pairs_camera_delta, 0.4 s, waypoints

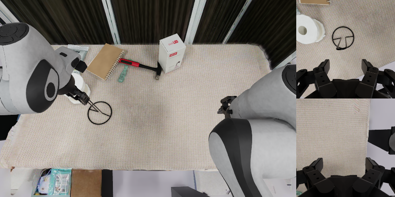R 241 89 566, 2 35 94, 1 94 -35, 85. L -258 -4 635, 1 37 93, 88 44 -18, 64. Camera 885, -1 -37 -93

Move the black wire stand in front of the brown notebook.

L: position x=+4 y=-22 z=+17 rotation rx=-0.6 ry=-3.1 rz=-8.9
